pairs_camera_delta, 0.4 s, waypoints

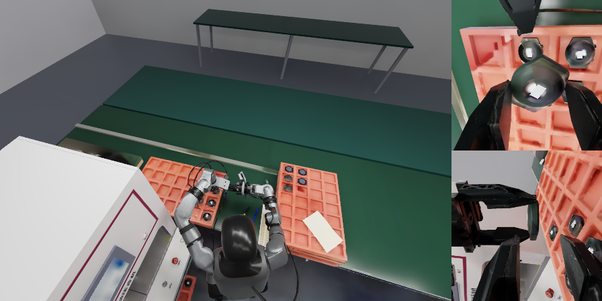R -3 197 1025, -98 -6 18, 14 42 90, 33. L -62 191 1025, 11 44 89, -28 87 -40, 44. Camera 1104, 0 -63 -78

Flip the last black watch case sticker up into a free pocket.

R: position x=+9 y=+0 z=-4 rotation rx=-0.1 ry=-0.3 rz=+0.2 grip=+1 | L: position x=-18 y=+18 z=-3 rotation rx=-5.6 ry=-4.0 rz=-1.4 grip=-10
